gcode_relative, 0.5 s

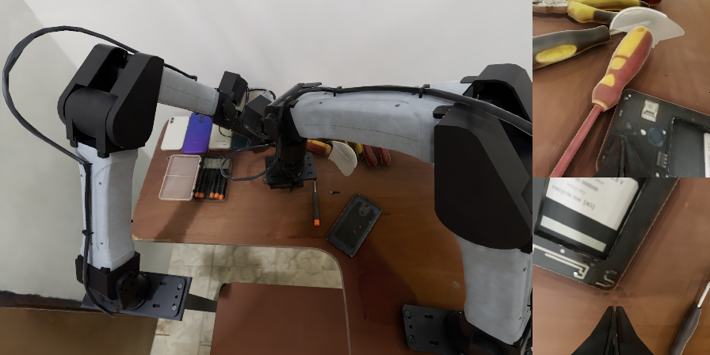R 258 13 31, -1 -1 -100, 20 -98 0, 2. L 403 42 21, -4 -87 -49, -99 -5 16, 0. Camera -17 7 542, 50 11 -86, 11 -99 -6

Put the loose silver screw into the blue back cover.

T1 G91 G1 X-18.7 Y-28.0 Z46.1 A0.1 B0.1 C-8.9 S0.0
T2 G91 G1 X0.1 Y-0.6 Z0.4
